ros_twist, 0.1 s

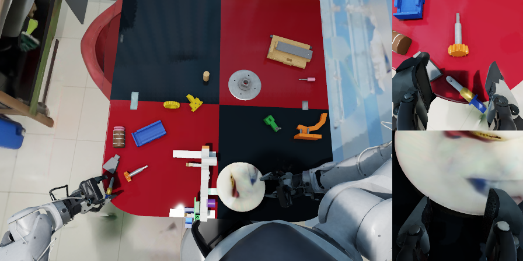R 96 -230 18, 46 73 -50, 88 -43 18, 58. L 446 199 120, -4 -77 -64, -97 19 -17, 59. Camera 253 -33 994, 17 -14 -97, -64 -77 0

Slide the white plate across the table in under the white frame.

right_twist: {linear: {x: 0.061, y: 0.060, z: 0.006}, angular: {x: 0.00, y: 0.00, z: 0.00}}
right_gripper: {position: 0.058}
left_twist: {linear: {x: 0.000, y: 0.000, z: 0.000}, angular: {x: 0.00, y: 0.00, z: 0.00}}
left_gripper: {position: 0.059}
